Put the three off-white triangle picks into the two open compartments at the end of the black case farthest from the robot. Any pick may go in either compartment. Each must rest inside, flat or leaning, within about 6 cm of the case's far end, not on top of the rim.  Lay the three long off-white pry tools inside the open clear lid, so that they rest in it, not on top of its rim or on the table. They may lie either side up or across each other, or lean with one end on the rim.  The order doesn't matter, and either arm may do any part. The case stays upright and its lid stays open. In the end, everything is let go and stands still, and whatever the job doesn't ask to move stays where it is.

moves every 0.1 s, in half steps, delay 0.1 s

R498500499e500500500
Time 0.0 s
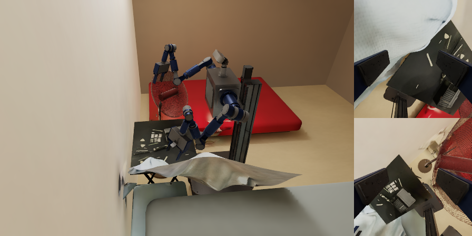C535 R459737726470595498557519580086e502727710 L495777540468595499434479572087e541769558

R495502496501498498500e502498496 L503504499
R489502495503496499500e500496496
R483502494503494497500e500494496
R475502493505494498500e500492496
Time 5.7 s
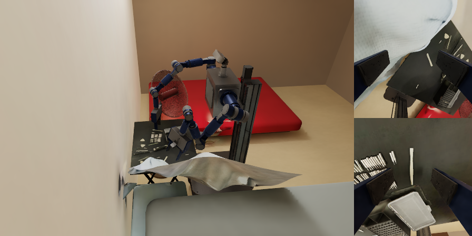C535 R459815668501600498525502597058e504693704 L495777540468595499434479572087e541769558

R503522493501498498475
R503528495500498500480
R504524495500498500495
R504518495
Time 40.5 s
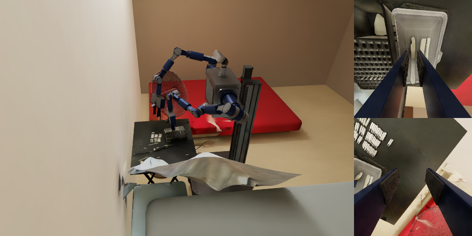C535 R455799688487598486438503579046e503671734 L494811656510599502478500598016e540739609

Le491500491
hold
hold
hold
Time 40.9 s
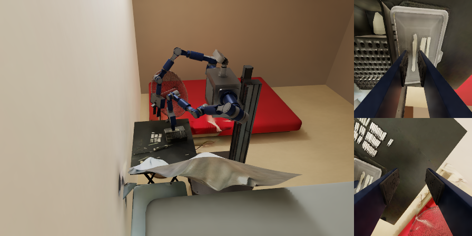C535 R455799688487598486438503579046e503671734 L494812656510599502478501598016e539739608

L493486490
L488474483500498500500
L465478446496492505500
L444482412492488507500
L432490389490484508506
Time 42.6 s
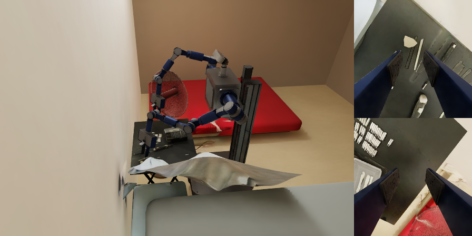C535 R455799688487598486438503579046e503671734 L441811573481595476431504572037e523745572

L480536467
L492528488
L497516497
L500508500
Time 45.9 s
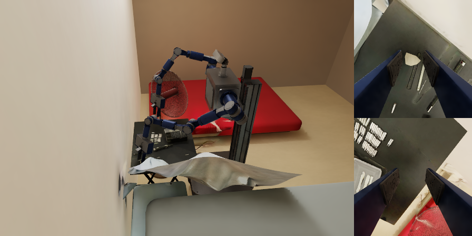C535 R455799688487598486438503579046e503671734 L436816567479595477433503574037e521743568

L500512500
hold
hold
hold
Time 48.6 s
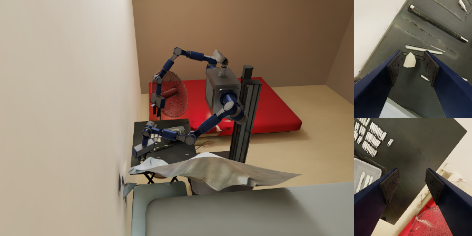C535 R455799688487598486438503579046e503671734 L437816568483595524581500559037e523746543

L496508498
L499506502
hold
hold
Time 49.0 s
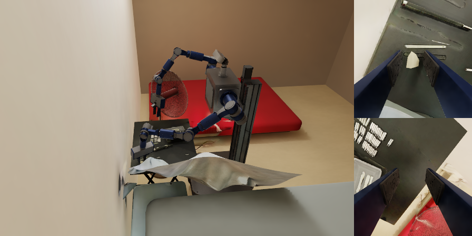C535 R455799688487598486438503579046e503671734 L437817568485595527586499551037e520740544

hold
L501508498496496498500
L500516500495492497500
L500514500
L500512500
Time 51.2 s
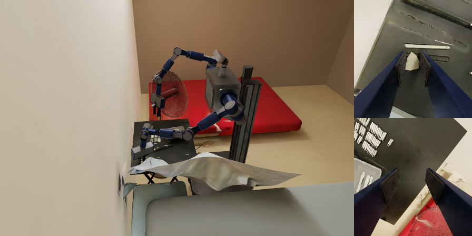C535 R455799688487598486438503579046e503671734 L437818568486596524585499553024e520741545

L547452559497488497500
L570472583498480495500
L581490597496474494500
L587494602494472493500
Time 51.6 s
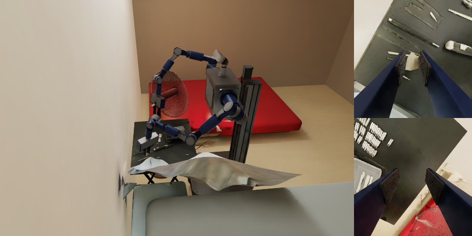C535 R455799688487598486438503579046e503671734 L447809582485597520576499565024e526751548

L583492602494470495500
L582492604494470495500
L584490605494470493500
L579490600494472495500
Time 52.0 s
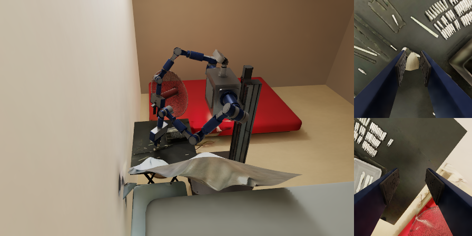C535 R455799688487598486438503579046e503671734 L466807605485598512559499581024e532761562

L576490597493474497500
L564492580495482497500
L551496566498488499500
L532504541498494499500
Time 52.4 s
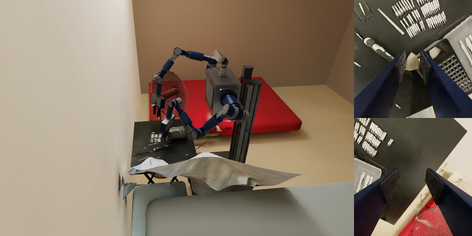C535 R455799688487598486438503579046e503671734 L482805626486599505543501590024e538763579

L518512519
L507506510e511504514
L501502503e508504510
hold
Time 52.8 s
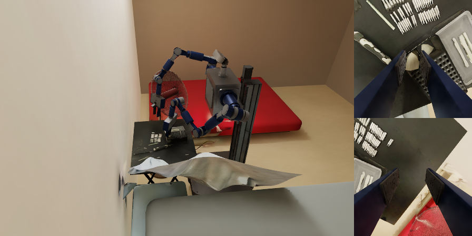C535 R455799688487598486438503579046e503671734 L484806629486599504542502591024e540764583

hold
hold
L502506501500500500490
L503512503
L503512503
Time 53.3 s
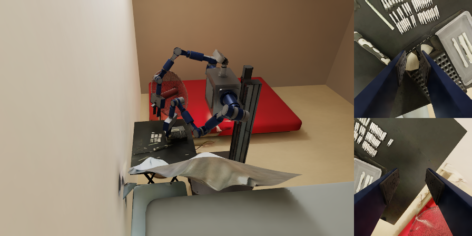C535 R455799688487598486438503579046e503671734 L484807629486599504542502591024e541764583

L503508503
L501504503500500500514
L500502500500500500514
L500502500500500500506
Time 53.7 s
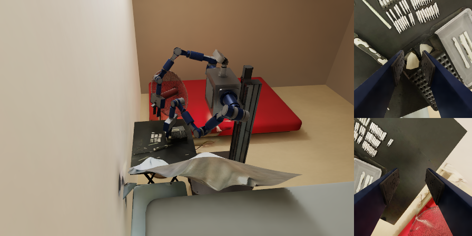C535 R455799688487598486438503579046e503671734 L485809629486599505542502591034e542764583

hold
hold
hold
L500488500
L500478500
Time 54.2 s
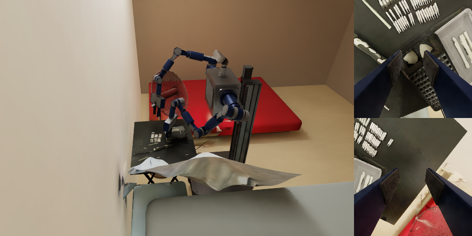C535 R455799688487598486438503579046e503671734 L485809629486599504542502591037e541764583

L499458497
L500436500
L499438502
L499446502
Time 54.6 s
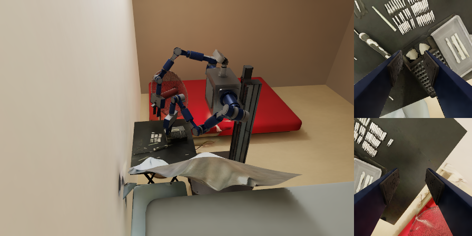C535 R455799688487598486438503579046e503671734 L485799629486599504543502590037e539761585

L500464500
L500478500
L500490500
hold
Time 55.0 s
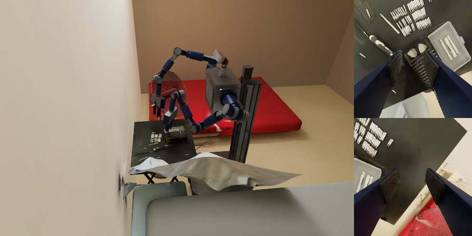C535 R455799688487598486438503579046e503671734 L485792629486599504543502590037e537758587

hold
hold
hold
hold
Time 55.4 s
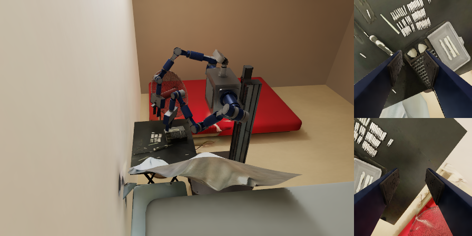C535 R455799688487598486438503579046e503671734 L485792629486599504543502590037e537758587

hold
hold
hold
hold
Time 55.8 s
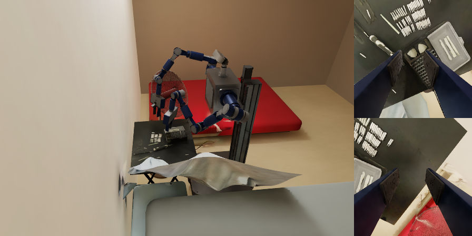C535 R455799688487598486438503579046e503671734 L485792629486599504543502590037e537758587

hold
hold
hold
hold
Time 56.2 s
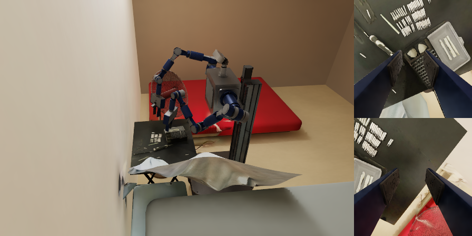C535 R455799688487598486438503579046e503671734 L485792629486599504543502590037e537758587

done
